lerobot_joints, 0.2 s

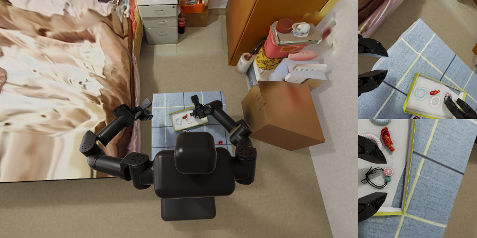R joints -40 -20 52 -72 -73 61 -35, 478 -94 38, 29 10 -95, 34 -94 1, 59. L joints -45 67 -63 -109 47 50 -20, 437 259 154, 27 -35 -90, -81 -59 0, 27. Camera -38 59 1440, 32 -1 -95, -5 -100 -1
{"right_j1.pos": -39.8, "right_j2.pos": -19.7, "right_j3.pos": 52.5, "right_j4.pos": -71.6, "right_j5.pos": -73.3, "right_j6.pos": 60.8, "right_j7.pos": -34.8, "right_grip.pos": 62, "left_j1.pos": -45.5, "left_j2.pos": 66.7, "left_j3.pos": -63.2, "left_j4.pos": -109.3, "left_j5.pos": 47.0, "left_j6.pos": 50.2, "left_j7.pos": -20.1, "left_grip.pos": 29}

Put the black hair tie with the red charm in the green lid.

{"right_j1.pos": -39.1, "right_j2.pos": -23.5, "right_j3.pos": 47.4, "right_j4.pos": -79.8, "right_j5.pos": -81.1, "right_j6.pos": 66.9, "right_j7.pos": -42.7, "right_grip.pos": 63, "left_j1.pos": -45.5, "left_j2.pos": 66.7, "left_j3.pos": -63.2, "left_j4.pos": -109.3, "left_j5.pos": 47.0, "left_j6.pos": 50.2, "left_j7.pos": -20.1, "left_grip.pos": 29}
